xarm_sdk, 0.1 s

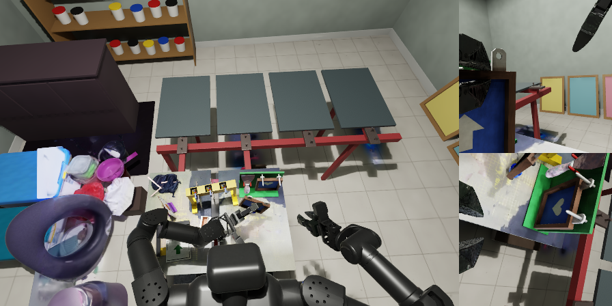R 313 -353 232, 55 17 -82, 29 -96 0, 29. L 383 -152 204, 47 -87 -12, 4 16 -99, 12. Camera 66 -2 1351, 48 0 -88, -4 -100 -2
right.set_servo_cartesian([313.4, -353.1, 231.9, 180.0, -35.1, 17.1])
right.set_gripper_position(264)
left.set_servo_cartesian([382.9, -152.3, 204.1, -96.9, 6.4, -152.4])
left.set_gripper_position(108)

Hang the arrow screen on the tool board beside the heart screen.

right.set_servo_cartesian([313.3, -353.1, 231.7, 180.0, -35.1, 17.1])
right.set_gripper_position(266)
left.set_servo_cartesian([396.4, -207.3, 190.8, -91.9, 2.4, -140.6])
left.set_gripper_position(0)
